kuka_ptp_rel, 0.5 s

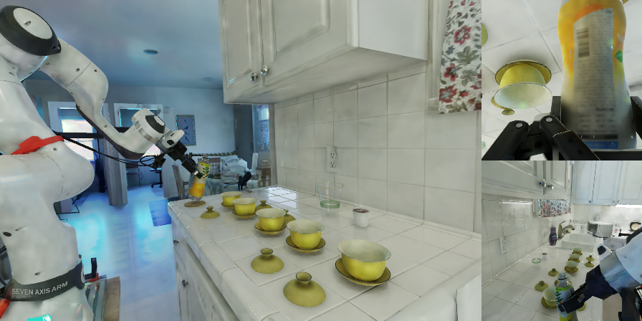R joints -31 -24 74 -139 -24 157 87, 461 347 142, 65 -9 -76, 30 94 14, 63. Camera 149 -623 280, 47 88 -9, 88 -47 -5

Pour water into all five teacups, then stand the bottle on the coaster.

PTP_REL {A1 -5.05, A2 -12.84, A3 11.59, A4 5.60, A5 1.92, A6 -7.08, A7 5.72}
GRIP(23.4)
